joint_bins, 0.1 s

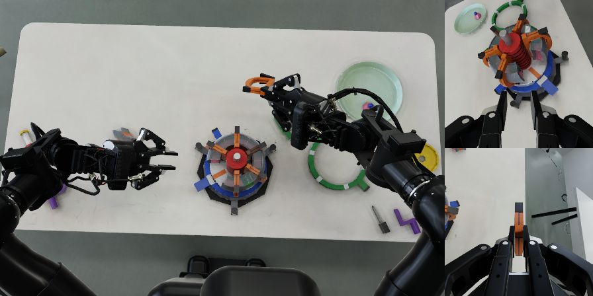R joints 115 -27 -46 79 -110 -17 11, 498 -51 305, 48 66 -58, 76 2 65, 12. L joints -111 49 54 -92 113 29 -32, 343 159 250, 13 -73 -67, -93 14 -33, 29. Camera 140 29 1358, 21 1 -98, 5 -100 0

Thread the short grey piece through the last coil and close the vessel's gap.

127 130 130 128 130 128 129 0 130 129 126 130 126 125 126 87
